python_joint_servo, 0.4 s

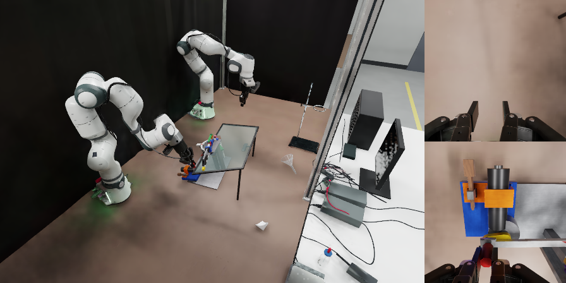R joints 36 -9 7 -157 -75 164 -77, 327 -212 151, 52 10 -85, -17 99 2, 17. L joints 28 -33 -43 -143 -23 113 -1, 380 409 284, -4 1 -100, 3 -100 -1, 36. Camera 954 -1103 1122, -39 70 -60, 88 48 0
right.servo_j([0.628, -0.151, 0.130, -2.745, -1.317, 2.869, -1.336])
right.gripper.move(0.017)
left.servo_j([0.483, -0.577, -0.742, -2.490, -0.393, 1.970, -0.023])
left.gripper.move(0.036)

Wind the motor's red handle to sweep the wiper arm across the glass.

right.servo_j([0.612, -0.142, 0.104, -2.720, -1.290, 2.862, -1.404])
right.gripper.move(0.000)
left.gripper.move(0.035)
